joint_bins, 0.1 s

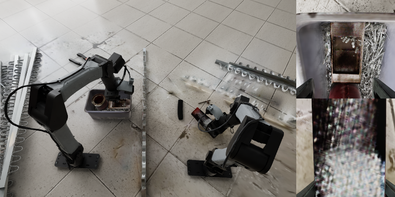R joints -26 78 39 -50 -20 -67, 204 -343 42, 17 30 -94, 67 -73 -11, 68. L joints -26 98 83 -68 2 59, 300 154 139, 10 -9 -99, -99 -8 -10, 65. Camera -171 -26 828, 56 2 -83, 6 -100 1

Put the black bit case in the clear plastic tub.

149 116 124 136 120 169 71 122 141 147 117 144 94 170
